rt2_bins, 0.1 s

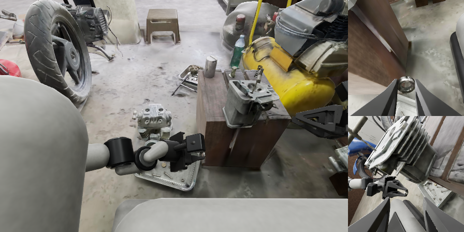R 374 -268 383, 40 89 -20, 43 -37 -82, 39. L 338 -16 257, 20 -84 -51, -95 -5 -30, 21. Base. Camera 66 61 723, 68 1 -73, 1 -100 -1

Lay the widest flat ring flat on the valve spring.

0 119 134 129 138 132 130 142 124 121 136 118 127 131 224 128 128 128
